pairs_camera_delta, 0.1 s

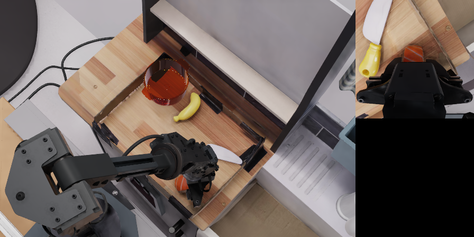R 23 113 864, 0 34 94, 17 93 -34, 37. Camera 869, 0 -35 -94

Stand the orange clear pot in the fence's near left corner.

position x=+1 y=-2 z=-2 rotation rx=+0.1 ry=+0.3 rz=-0.2
